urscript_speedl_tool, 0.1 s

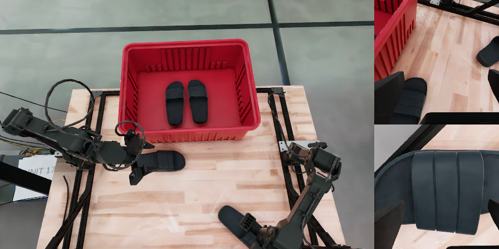R 251 964 -1, -8 99 7, -76 -11 64, 79. L -121 755 234, 81 58 12, 26 -16 -95, 80. Camera 1033, -1 90 43, 100 1 0

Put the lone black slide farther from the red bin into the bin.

speedl(in_tool([0.003, -0.003, 0.032, 0.00, 0.00, 0.00]), a=5) # right
rq_move(0) # right
speedl(in_tool([0.000, 0.000, 0.000, 0.00, 0.00, 0.00]), a=5) # left
rq_move(0) # left
